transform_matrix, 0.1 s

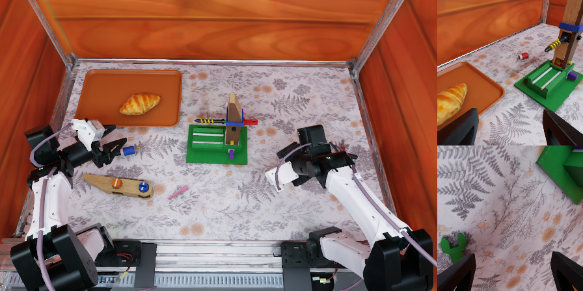R 254 -223 107, 42 22 -88, 72 51 47, 65. L 287 268 211, 66 -71 -24, -74 -67 -2, 51. Camera -146 5 957, 48 -2 -88, 0 -100 3
right matrix: -0.552 0.720 0.419 0.254 0.832 0.510 0.220 -0.223 -0.055 0.470 -0.881 0.107; gripper: 0.065
left matrix: 0.154 -0.739 0.656 0.287 -0.190 -0.673 -0.715 0.268 0.970 -0.015 -0.244 0.211; gripper: 0.051

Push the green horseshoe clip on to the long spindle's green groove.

right matrix: -0.516 0.810 0.278 0.237 0.842 0.540 -0.013 -0.245 -0.160 0.228 -0.960 0.101; gripper: 0.066
left matrix: 0.153 -0.740 0.656 0.287 -0.191 -0.673 -0.715 0.268 0.970 -0.016 -0.244 0.211; gripper: 0.052
